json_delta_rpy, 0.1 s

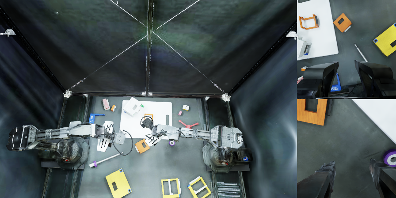R 70 -59 137, 1 5 -100, 68 -73 -3, 34. L 45 187 245, 3 -26 -97, -98 19 -8, 33. Camera -177 10 1254, 42 -2 -91, 2 -100 3

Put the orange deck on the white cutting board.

{"right": {"position": {"x": 1.9, "y": 11.6, "z": -19.8}, "rotation": {"roll": -1.2, "pitch": 0.3, "yaw": -2.8}, "grip": 0.52}}
